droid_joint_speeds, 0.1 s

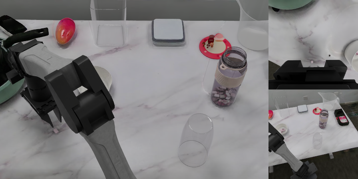R joints 22 122 97 -64 0 -1, 343 135 43, 2 1 -100, 39 -92 0, 25. Camera -285 103 941, 59 -19 -79, -31 -95 0

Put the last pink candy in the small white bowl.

[0.04, 0.12, -0.07, 0.10, -0.01, 0.07, 0.67]
